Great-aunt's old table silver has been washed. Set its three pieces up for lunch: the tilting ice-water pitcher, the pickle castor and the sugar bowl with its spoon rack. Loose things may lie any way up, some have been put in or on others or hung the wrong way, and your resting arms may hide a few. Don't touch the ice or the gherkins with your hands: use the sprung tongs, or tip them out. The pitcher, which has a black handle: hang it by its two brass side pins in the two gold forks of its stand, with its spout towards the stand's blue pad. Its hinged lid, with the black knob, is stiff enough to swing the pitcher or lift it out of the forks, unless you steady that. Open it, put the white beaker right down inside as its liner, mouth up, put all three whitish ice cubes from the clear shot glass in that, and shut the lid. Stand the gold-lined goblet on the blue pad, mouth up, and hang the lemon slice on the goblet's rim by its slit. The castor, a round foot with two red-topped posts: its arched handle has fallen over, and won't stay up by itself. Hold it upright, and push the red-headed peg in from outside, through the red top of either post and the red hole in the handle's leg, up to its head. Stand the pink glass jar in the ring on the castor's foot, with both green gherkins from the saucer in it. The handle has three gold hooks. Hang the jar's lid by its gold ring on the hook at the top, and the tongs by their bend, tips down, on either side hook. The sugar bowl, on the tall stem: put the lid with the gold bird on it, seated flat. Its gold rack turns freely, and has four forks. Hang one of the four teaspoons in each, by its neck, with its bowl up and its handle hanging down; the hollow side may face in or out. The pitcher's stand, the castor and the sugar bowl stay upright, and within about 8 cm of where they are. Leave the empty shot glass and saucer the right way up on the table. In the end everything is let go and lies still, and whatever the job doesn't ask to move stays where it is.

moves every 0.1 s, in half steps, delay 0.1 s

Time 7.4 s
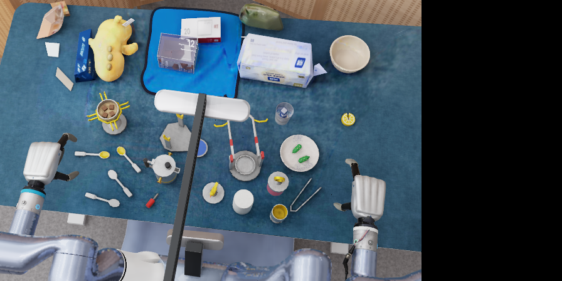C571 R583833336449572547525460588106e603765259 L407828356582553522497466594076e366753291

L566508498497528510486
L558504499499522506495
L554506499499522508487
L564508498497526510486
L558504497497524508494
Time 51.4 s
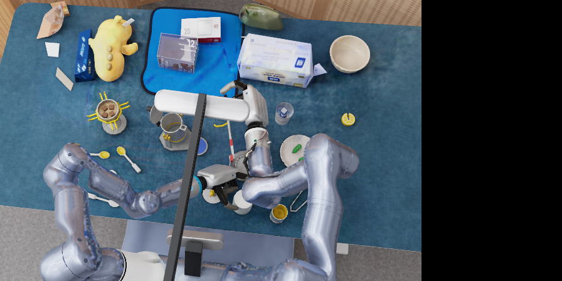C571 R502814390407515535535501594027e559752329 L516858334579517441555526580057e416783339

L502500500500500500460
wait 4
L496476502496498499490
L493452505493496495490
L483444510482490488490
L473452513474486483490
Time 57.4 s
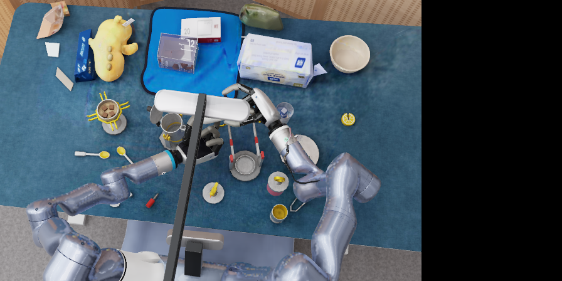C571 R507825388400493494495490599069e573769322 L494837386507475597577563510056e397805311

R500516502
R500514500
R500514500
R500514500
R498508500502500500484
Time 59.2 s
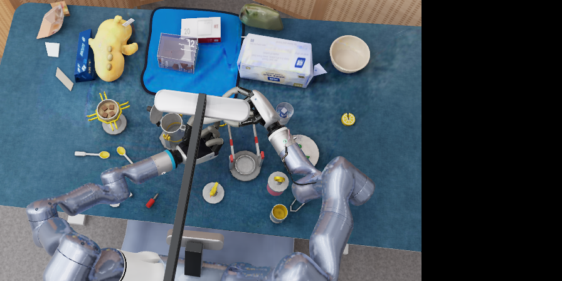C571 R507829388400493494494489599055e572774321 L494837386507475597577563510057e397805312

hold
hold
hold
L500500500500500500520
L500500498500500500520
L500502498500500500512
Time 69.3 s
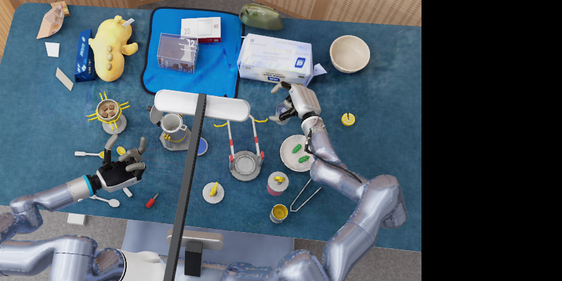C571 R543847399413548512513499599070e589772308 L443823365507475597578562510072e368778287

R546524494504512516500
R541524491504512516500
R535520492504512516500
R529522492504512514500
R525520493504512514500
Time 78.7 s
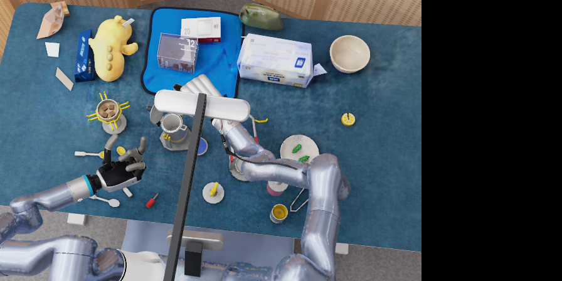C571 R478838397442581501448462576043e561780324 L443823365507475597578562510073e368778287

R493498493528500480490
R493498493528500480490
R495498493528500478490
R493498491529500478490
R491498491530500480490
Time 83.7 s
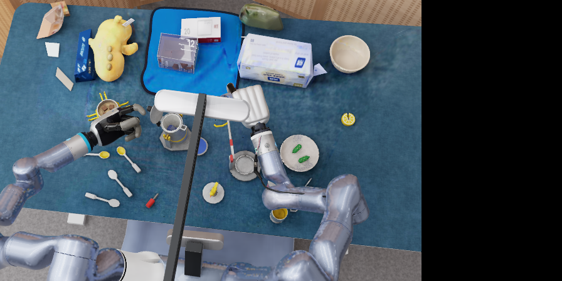C571 R513836398442573536479444580043e574788313 L449818380564428526535558574033e373786296

R552518510495510511490 L501502510515502508500
R558522511492510519490 L504502514522504513500
R568526514490514519490 L502502516520504514500
R564526510489514524490 L504502516524504515500
R566526508488516530490 L502504518531506518500
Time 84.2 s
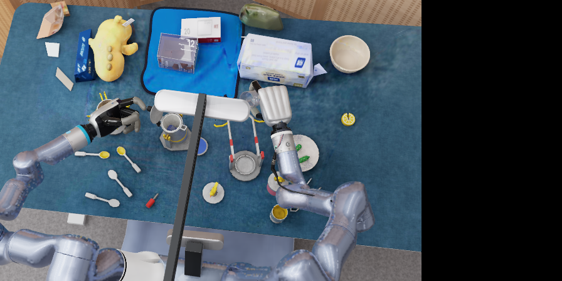C571 R527841401434566537495447585043e577790309 L449819383572432512531548582033e375789298

R563528506486520530490 L504504518533506520500
R553524503486520532490 L504504518531504520500
R542520499486518534490 L504506516531504518500
R540520497486518532490 L500506516533504520500
R532518496486518532490 L502506514533504520500
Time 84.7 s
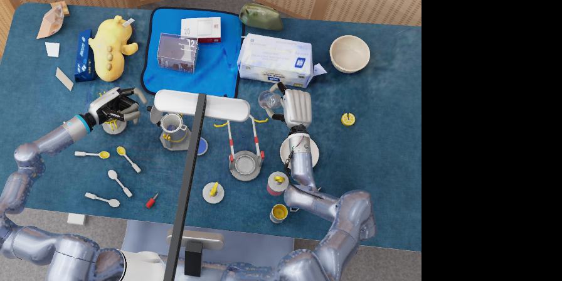C571 R540847402424550541522460589043e579792305 L450820387584447490528528592033e378792301

R528518495486518534490 L503506512531504518500
R523518493484518536490 L503508510531504518500
R523518491484518534490 L501508508533504518500
R521520491486518534490 L501508508533504518500
R523522493486520534490 L501510506533504518500
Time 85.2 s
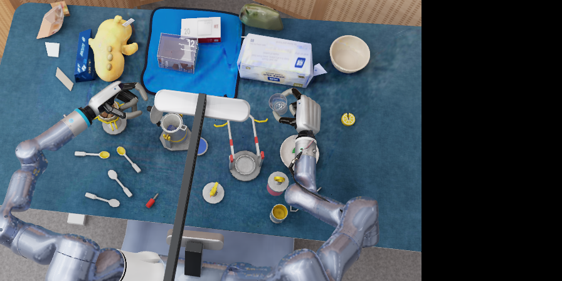C571 R547851400418532548545481588043e581794301 L450822390591469474529504596033e382796303

R519528492486516530490 L503512506533504518500
R515528492487514528490 L503514506531504518500
R511530495492510517490 L505516507528502517500
R508528497497506510490 L505518507524502513500
R502518498 L502512504513502506500
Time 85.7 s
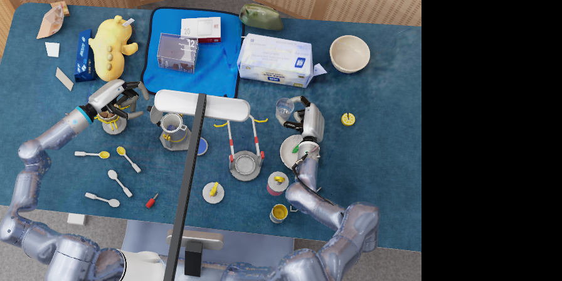C571 R551858399419519556557500582043e580796299 L451826391594494465533483593033e386800303

R502516498 L502508502508502503500
R502516500 L502510504509500505500
R500516500 L504510501506500503500
R498514498 L502504502
R496514499
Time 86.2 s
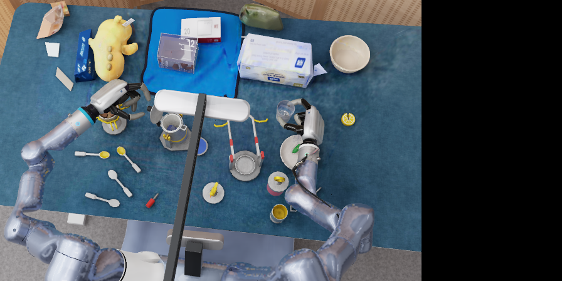C571 R551861398419518556557501582043e578798299 L452829392593500464535477591033e388802304

R498516498
R498512500
R498506500498498500514
R496500501498500500513
R498500500500500500513
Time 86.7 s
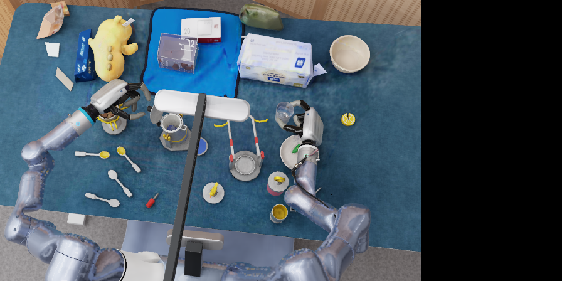C571 R551864398419519556557501582043e577800299 L452829392593500464535477591033e388802304

hold
hold
hold
R500500498498500500513
R500500498500500500513
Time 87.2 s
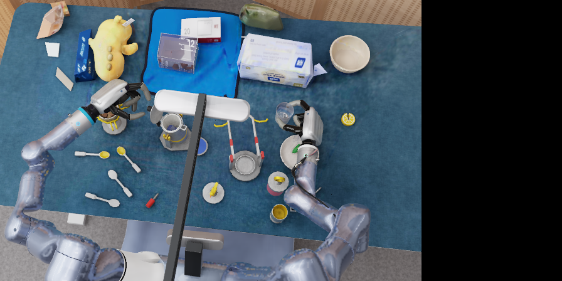C571 R551864398419519556557501582046e577800299 L452829392593500464535477591033e388802304

R502500500500500500517
R504502498500500500513
R502502498500500500508
hold
hold
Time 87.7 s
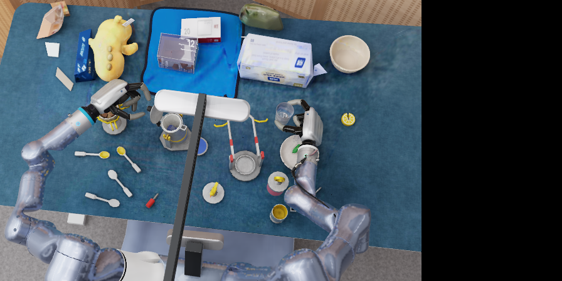C571 R551864398419518556557501582062e577799299 L452829392593500464535477591033e388802304

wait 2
R509492493
R519484488
R525480487
R522480485
R520476483498500500492
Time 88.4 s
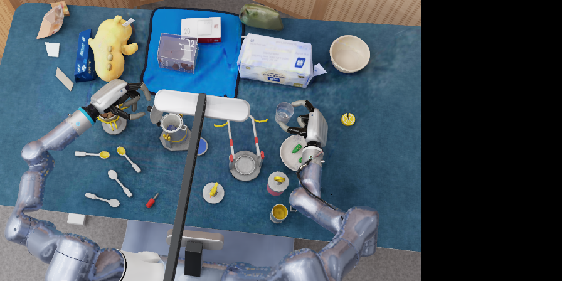C571 R554861396419518556557501582062e581797297 L452829392593500464535477591033e388802304

R518472486496500502492
R497454490493496505484
R477438495489492505487
R442428501485488510484
R416432505481488512489
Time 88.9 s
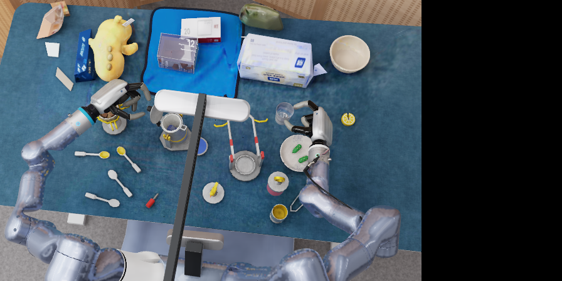C571 R553851393417521551554508584042e589787296 L452829392593500464535477591033e388802304

R409450499483490512500
R421466496487496508500
R429478495487498506500
R454482500493498505500
R455486498495498505500
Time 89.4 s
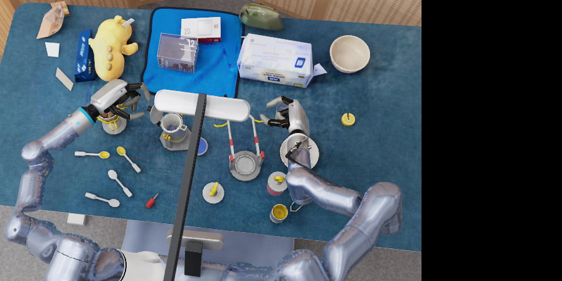C571 R534842392412522543547523585033e588776307 L452829392593500464535477591033e388802304

R443490495491500505500
R420484492491498507500
R422486492491498505500
R424490489491498505500
R438492492493498505500
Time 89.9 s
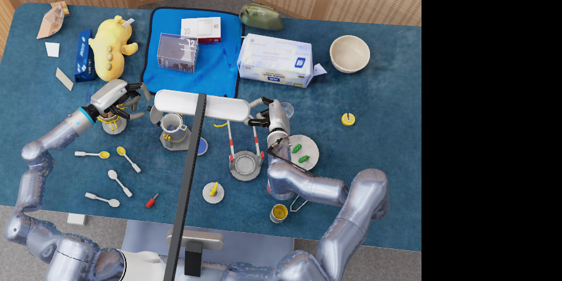C571 R519840390411522541546532583033e581775314 L452829392593500464535477591033e388802304

R440492489497498506500
R434492490497498506500
R428492485499496508500e459510523
R436492486503496506500
R446496485507496505500
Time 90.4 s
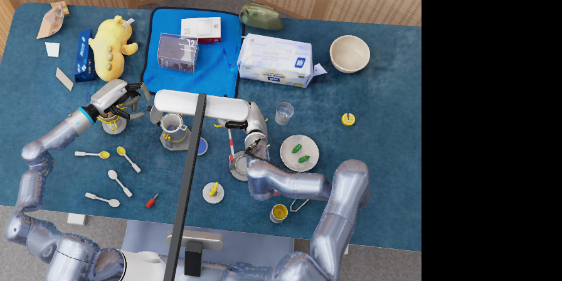C571 R504838387410518539543536583033e572778320 L452829392593500464535477591033e388802304

R448498484509496507500
R455500481513496506500
R459500481517496506500
R465504482519496506500
R470508484519496506500
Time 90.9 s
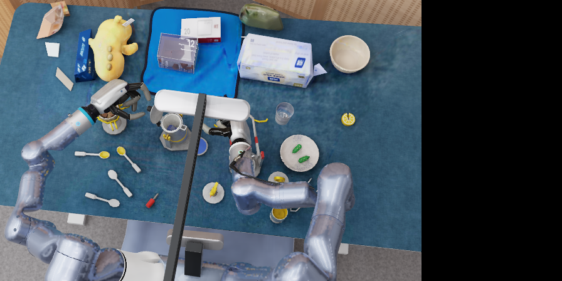C571 R492837384408508537538528588033e566785319 L452829392593500464535477591033e388802304

R474510487515498504500
R478510489512498502500
R485504494508498503500
R489506495
R488506498504500501500
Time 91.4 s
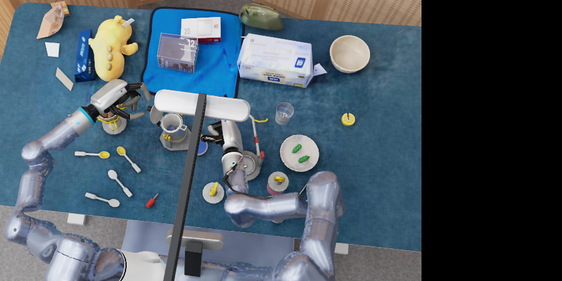C571 R487839381407501536535520591033e562793317 L452829392593500464535477591033e388802304

R485508496506500501500
R486508498
R488508498504498501500e485498508
R490504499e487494510
R494504499
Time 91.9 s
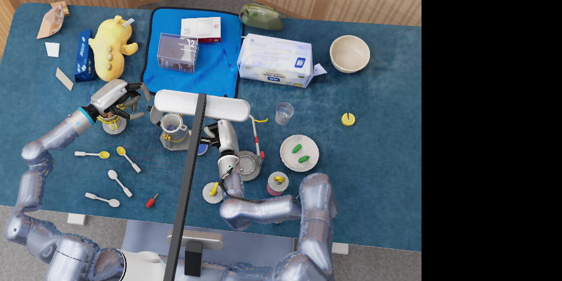C571 R484840381407498536535517592033e558795316 L452829392593500464535477591033e388802304

hold
hold
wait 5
R492508501 L498494500502500504500
R484516502502500502500 L496486499505502505500
R480518501 L498504500
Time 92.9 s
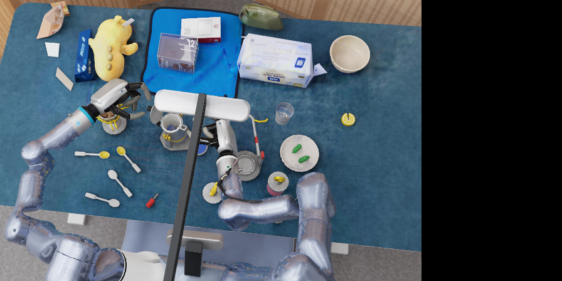C571 R483842381407498536535516592033e556795317 L452828392593502464536476590033e388802304

R482518500 L502526504
R486514502e477498507 L509530505
R486514502e477494511 L509522505
R488514502 L506520503
R490512501 L504516503
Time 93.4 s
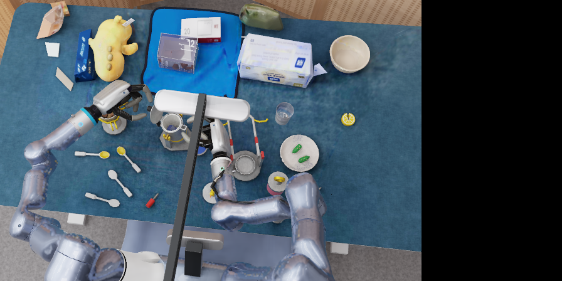C571 R479846381406497535535515593033e551796317 L452834393593504463536476590033e391803306

R494508501 L504510503
R496504501 L504508503
Re491488511 L502510502
Re490486513 L502512502
L502506502
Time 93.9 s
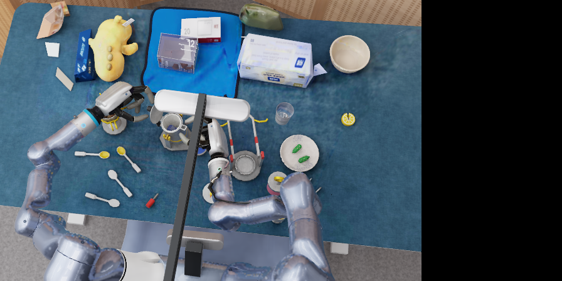C571 R477847381406497535534516593033e549796318 L453837393593504463536476590033e393804308

R501500504500500500484 L506502501500500498485
R497500504500500500484 L506502501502500500485
R498500502500500500480 L504502499500500500478
R498500500500500500487 L502500500500500500485
R498500500500500500490 L500500500500500500489
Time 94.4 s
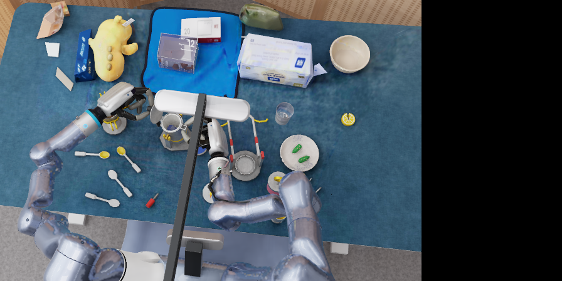C571 R477847382406498535534515593015e548795319 L454838393593503463536476590015e394804309

R498500500500500500490 L500500500500500500489
R498500500500500500490 L500500500500500500489
hold
hold
hold
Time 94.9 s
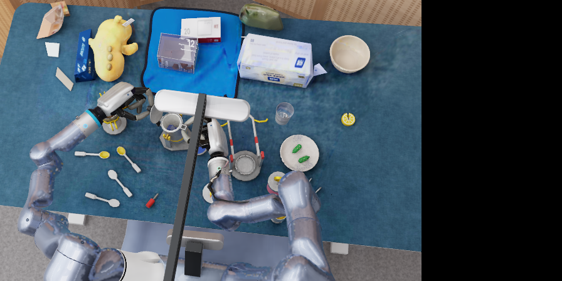C571 R477847382406498535534515593015e548795319 L454838394593503463536476590015e394804308

hold
L506496497505500511490
R500502498 L509492495511500523490
L513490492516500530490
L513490492516500532490
R500502498e491490509 L515492492516500532490
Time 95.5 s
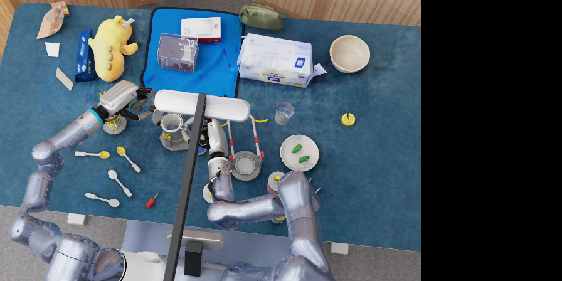C571 R477847382406498535535515593015e548795319 L456837393591522465540474588015e389803303

Re491488509 L517492490516500534490
R500502500 L517494490516500534490
R500502500 L519494490516500534490
L519496490516500534490
R500502500 L521498489518502534490
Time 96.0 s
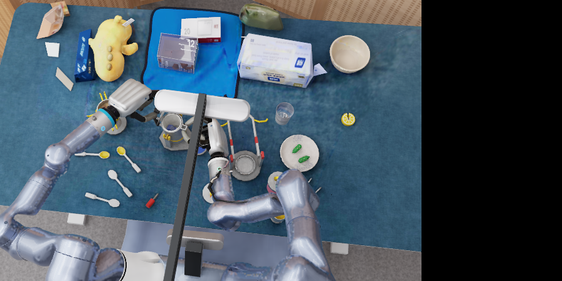C571 R477847382406498535534515593014e547794320 L459835391580553471547475585015e381794302

R500502500 L521500489518502534490
R500502500e489488509 L521500489516502534490
R500504498e487486510 L521502487516502534490
R500504498 L521504487516502532490
R502504498 L521504487514500530490
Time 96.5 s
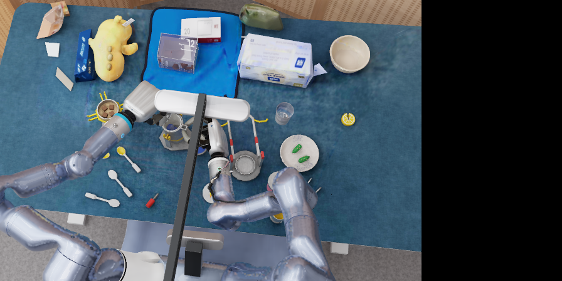C571 R477848382406497535535515593014e545793321 L463835389558580482556478580015e378771318

R502504498 L523506487514500532490
R500504498 L523508487514500532490
R500504498 L521508487514500530490
R500504498 L521510487514500530490
R500504498e489490507 L521512487514500530490
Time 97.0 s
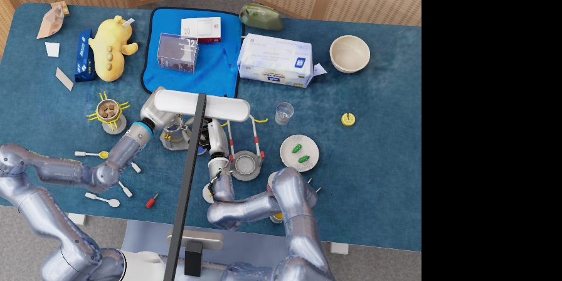C571 R478848382406497535534515593014e545792321 L467836387530595496562484577015e392765333

R500504498e489488507 L519514488514500530490
R500504498 L517514488514500530490
R500504498 L517516488514500530490
R500504498 L515516490514500530490
L511512491506500517490
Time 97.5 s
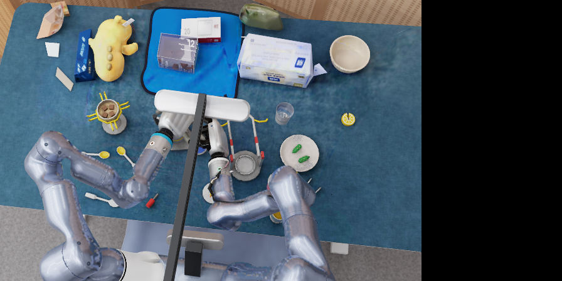C571 R478848382406497535535515593014e544791322 L470839386501599511565492576015e410770341

L511512491506500517490
L511516491509502523490
Re491490507 L509516493508502519490
Re489488507 L509516493508502519490
L507516493509500523490
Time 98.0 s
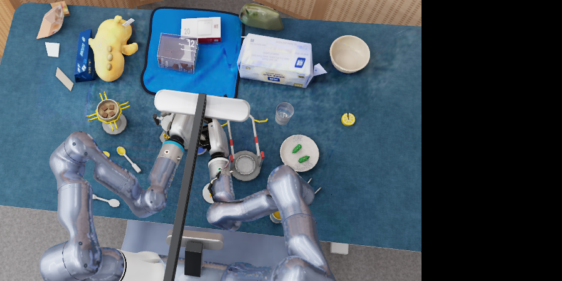C571 R478848382407497535535515593014e543791322 L471841385482596520566497575015e422775343

L505514493504500514490
L501514492
L501514492
L501514494
L501514494
L501514494
L501514494
L501514494
L501514494
L501514494
L501514494
L501514494
L501514494
R498498498500500502514 L499508496498500500514
R498498498500500502508 L500504498498500500508
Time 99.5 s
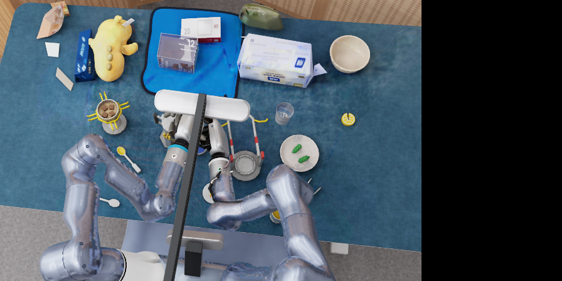C571 R478849382407498536535515592015e542790323 L472841385475594524566498575015e428777342

R498498498500500502505 L500502498498500500505
R502496498500500500517 L502500498498500500516
R504496498500500500517 L503498496500500500516
R506494503502500500511 L504496498500500500510
R509494509
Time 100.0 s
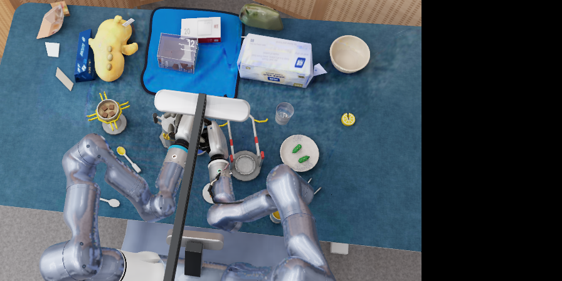C571 R477849380406498534533517593026e542790323 L472841385475594524566499575025e428777343

R509494509
R509494509
R509494509
R509496509
R507498505
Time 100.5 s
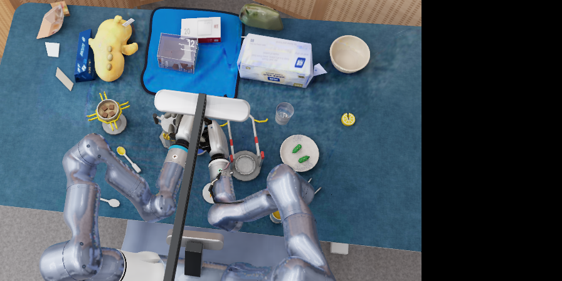C571 R478848381406498534534516593027e543790323 L472841385475594524566499575026e428777343

R502498504
hold
hold
L491480507
L482460514
R514484498 L476454519
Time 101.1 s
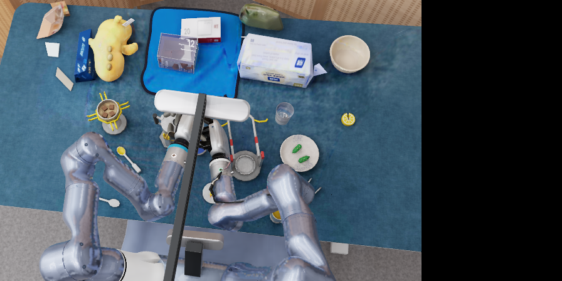C571 R478848381406498535534516593027e544789323 L471838386475594523566499575026e427775343

R528468495 L478460517
R543458491496500499515 L473472513
R547456486491496495515 L469480510
R554458479485492490521 L467494506
R557460475478488487516 L468500504
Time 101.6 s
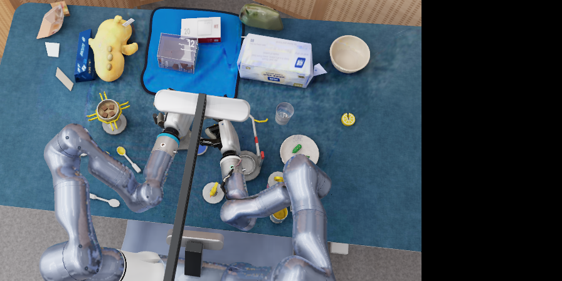C571 R486840379406501533533519593041e552779326 L465830389475594524566499575026e419766344

R540472481483490490510 L478504501
R537474477483488490513 L480502503
R544478466476482485512 L476504501
R558480462480480484508 L474504501
R557490457484478488500 L478504501
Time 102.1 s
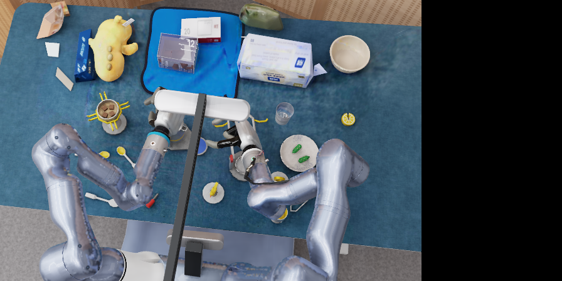C571 R498833372403518519524532592058e567757326 L459830390475594524566499575026e414764344

R549502459487480492500 L484502502
R550506461493480493500 L486502502
R555512455495476493500 L488502500
R560516452495476493500 L486504500
R558518452499476494500 L490504499
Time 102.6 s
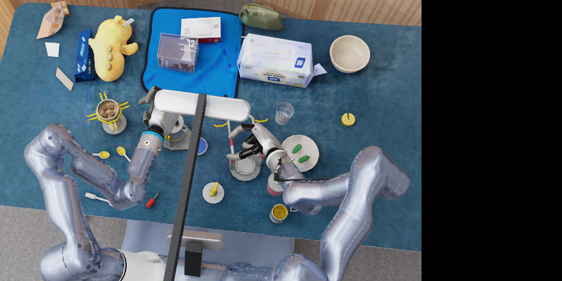C571 R511833362403525498508538592058e581744316 L456830390475594524566499575026e411763343

R556522453501476496500 L494504501
R555524453499478496500 L498502500
R553520455503478494500
R553522453507476491500 L498502498
R542518462505482493500e540522434
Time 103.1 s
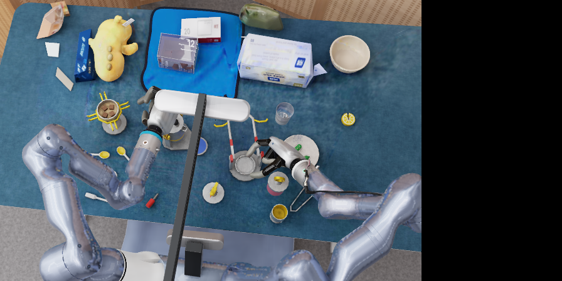C571 R525838350407530479491536593058e594745300 L456830390475594524566499575026e410763343

R539518461509482491500e534522433
R543518456515478490500
R544522450516476484500
R541522455520478481500
R529514458524482483500
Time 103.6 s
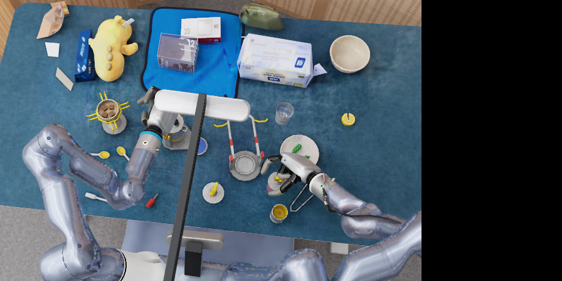C571 R535842339416542466477527593058e602749285 L455830390475594524566499575026e410763343

R529516458524484481500
R519512461524486481500
R516512464524488481500
R510510468520490485500
R509512473521490487500
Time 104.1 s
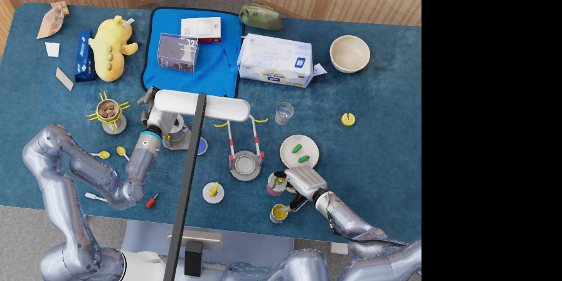C571 R542846330430564467467512594058e604751275 L455830390475594524566499575026e410763343

R507514475517492490500
R505516479513494490500
R504510487507496495500
R501510490504498498500
R503512492505498495500
